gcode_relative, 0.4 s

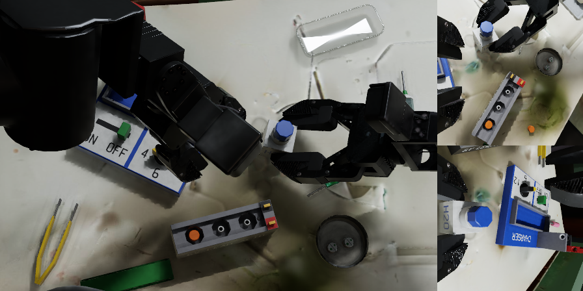R 415 -156 26, 20 79 -58, 97 -24 0, 42. L 373 -52 121, -7 -36 -93, -72 66 -20, 38. Camera 139 7 857, 31 -8 -95, -2 -100 8

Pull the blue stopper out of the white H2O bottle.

T1 G91 G1 X0.0 Y0.0 Z0.0 A0.0 B0.0 C0.0 S30.9
T2 G91 G1 X20.3 Y-48.1 Z4.5 A-4.5 B9.7 C11.7 S39.6
